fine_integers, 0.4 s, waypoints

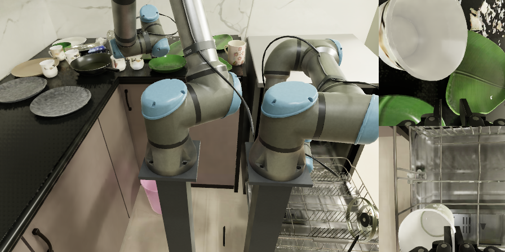R 340 -289 390, 9 10 -99, 2 -100 -9, 6. L 692 354 892, 61 22 -76, 72 26 64, 24. Camera -561 9 1393, 79 11 -60, 11 -99 -5
33974,-28931,39016,-30428,-172,-1378,627,69181,35433,89213,15087,21540,7854,2390

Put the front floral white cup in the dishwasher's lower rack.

33549,-28557,35330,-30445,-137,-1369,24,69197,35417,89168,15095,21524,7817,2394
